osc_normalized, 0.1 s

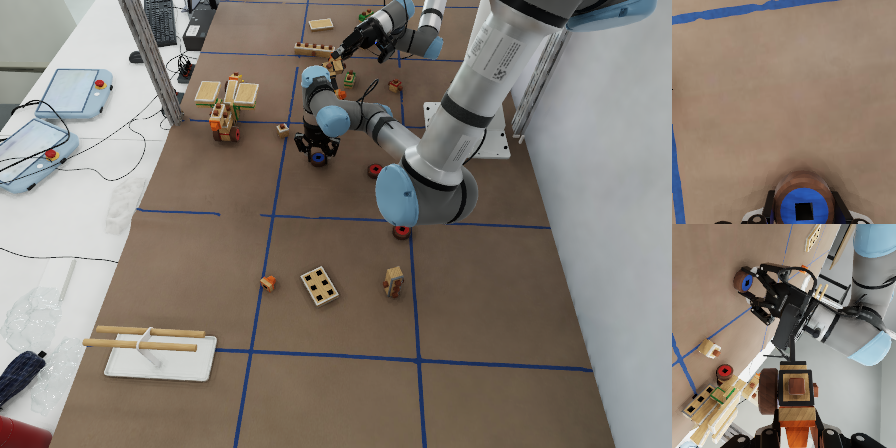R 440 -41 235, 71 68 -16, -25 46 85, 31. L 482 175 13, 0 0 -100, -99 15 0, 52. Camera 385 1124 1007, 2 -57 -82, -100 -4 0

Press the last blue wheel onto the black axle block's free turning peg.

[0.000, 0.000, 0.000, 0.000, 0.000, 0.000, 1.00, 0.000, 0.001, 0.026, 0.000, 0.000, 0.000, 0.72]
